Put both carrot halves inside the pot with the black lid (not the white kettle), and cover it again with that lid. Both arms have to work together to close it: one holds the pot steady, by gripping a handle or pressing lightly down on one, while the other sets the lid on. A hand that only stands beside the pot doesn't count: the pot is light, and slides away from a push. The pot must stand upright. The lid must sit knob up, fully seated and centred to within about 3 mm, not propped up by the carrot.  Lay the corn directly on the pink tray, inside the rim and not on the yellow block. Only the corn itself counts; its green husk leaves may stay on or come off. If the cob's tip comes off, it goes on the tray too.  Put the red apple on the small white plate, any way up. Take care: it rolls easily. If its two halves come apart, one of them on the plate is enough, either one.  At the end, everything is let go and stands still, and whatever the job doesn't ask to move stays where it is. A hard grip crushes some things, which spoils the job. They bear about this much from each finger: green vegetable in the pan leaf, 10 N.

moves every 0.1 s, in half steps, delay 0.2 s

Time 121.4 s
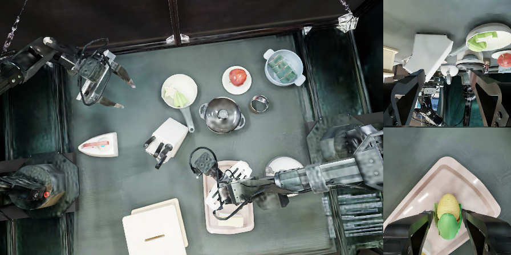C582 R526697234499600499432499427044 L455671297573556461546502589062

R504484501
R504464503
R502450500
R496438499
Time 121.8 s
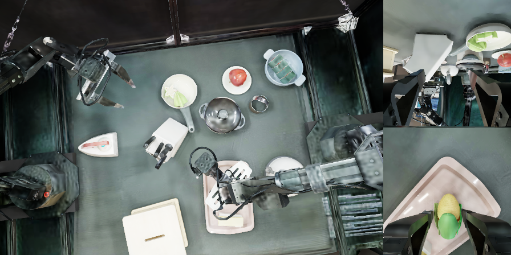C582 R527695235500600500432500427044 L455671297573556461546502589062

R496424501
R499414506
R514412528500500502508
R527418551500500502508
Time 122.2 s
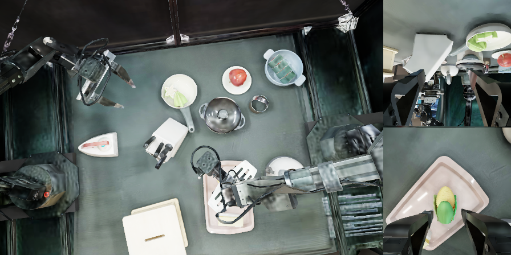C582 R528685235501600500432500427044 L455671297573556461546502589062

R538426570500502502511
R549438578500502500507
R546450570500502498508
R542462559500502498505
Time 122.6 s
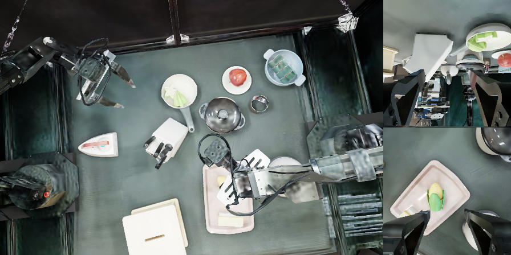C582 R534670246499600500432499426058 L455671297573556461546502589062

R525480534
R512494516
R505502505
R506504503
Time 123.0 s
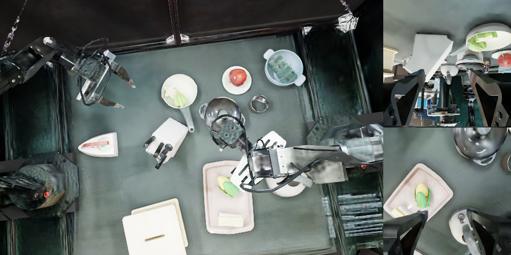C582 R538666251499600499432499427061 L455671297573556461546502589062

R504504503
R504506503
R502504502
R502504502
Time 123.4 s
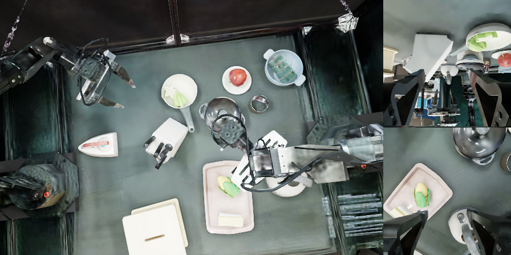C582 R538666251499600499432499427061 L455671297573556461546502589062

R502504502
R502504502
R502504502
R504504503
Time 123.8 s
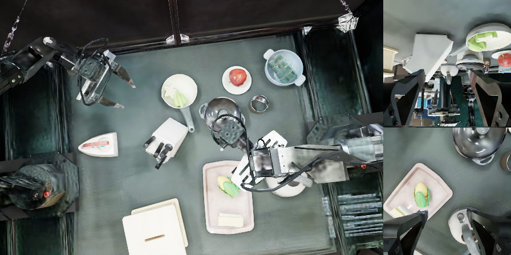C582 R538666251499600499432499427061 L455671297573556461546502589062

R502504502
R502504502
R504504503
R502504502
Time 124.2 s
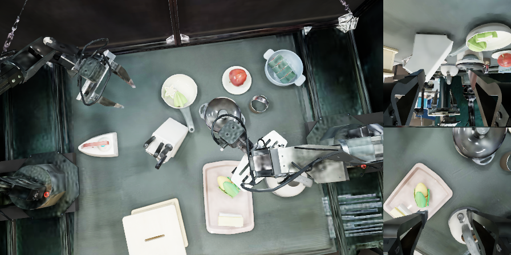C582 R538666251499600499432499427061 L455671297573556461546502589062

R502504502
R502504502
R504504503
R502504502
R502504502
R502504502
R502504502
R502504502
R502504502
R502504502
R502504502
R504504503
R502504502
R502504502
R502504502
done
